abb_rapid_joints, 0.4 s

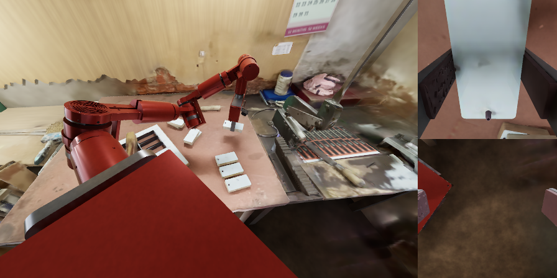R joints 165 -53 -104 -110 85 149 18, 369 -404 144, 22 4 -97, 61 -79 10, 94. L joints -150 -83 129 -79 -43 121 19, 556 327 90, 1 1 -100, -88 -47 -1, 48. Torso joints 578. Base. Head 46 47. Camera 95 42 559, 48 48 -74, 71 -70 1
T_ROB_R: MoveAbsJ [165.4,-52.9,-104.1,-110.5,85.2,148.7,17.9], vmax, fine, tool0;
T_ROB_R: g_MoveTo 93.9;
T_ROB_L: MoveAbsJ [-149.5,-82.5,129.2,-79.0,-43.4,121.0,19.0], vmax, fine, tool0;
T_ROB_L: g_MoveTo 48.2;
Set_torso [577.8];
Set_base [0.0,0.0,0.0];
Set_head [45.7,47.0];

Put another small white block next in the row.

T_ROB_L: MoveAbsJ [-133.2,-87.1,124.4,-108.2,-38.2,137.7,-24.7], vmax, fine, tool0;
T_ROB_L: g_MoveTo 5.9;
